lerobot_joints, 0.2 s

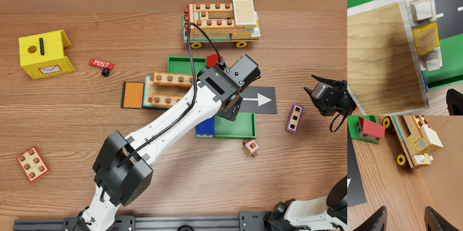R joints -38 95 58 -20 -63 -103, 368 -358 173, 76 53 -37, 61 -37 70, 37. L joints -48 120 111 -68 -11 -26, 326 -74 155, 30 -4 -95, -36 -93 -8, 90. Camera 18 44 908, 34 -2 -94, -3 -100 1
{"right_j1.pos": -38.4, "right_j2.pos": 95.0, "right_j3.pos": 57.7, "right_j4.pos": -20.3, "right_j5.pos": -62.7, "right_j6.pos": -103.3, "right_grip.pos": 40, "left_j1.pos": -48.3, "left_j2.pos": 120.2, "left_j3.pos": 110.9, "left_j4.pos": -67.9, "left_j5.pos": -11.5, "left_j6.pos": -25.6, "left_grip.pos": 96}

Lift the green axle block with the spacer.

{"right_j1.pos": -38.4, "right_j2.pos": 94.6, "right_j3.pos": 57.8, "right_j4.pos": -20.3, "right_j5.pos": -62.7, "right_j6.pos": -103.2, "right_grip.pos": 40, "left_j1.pos": -52.3, "left_j2.pos": 117.0, "left_j3.pos": 114.5, "left_j4.pos": -67.7, "left_j5.pos": -10.3, "left_j6.pos": -21.4, "left_grip.pos": 89}
